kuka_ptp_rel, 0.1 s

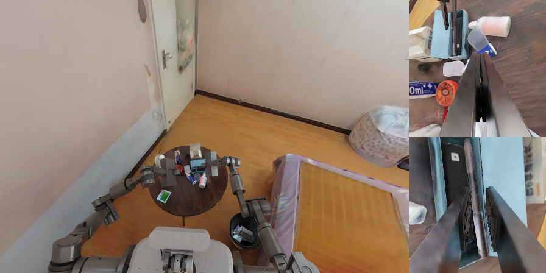R joints 161 -99 -98 -22 28 64 -97, 750 -38 630, 40 45 -80, 86 11 50, 13. L joints -131 -80 147 -107 -31 77 17, 590 92 747, 41 -52 -75, -91 -18 -37, 0. Camera -114 -56 1858, 69 1 -72, 5 -100 3

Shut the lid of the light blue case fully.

R: PTP_REL {A1 -0.43, A2 0.11, A3 -0.08, A4 -2.03, A5 -0.28, A6 1.45, A7 0.79}
R: GRIP(13.8)
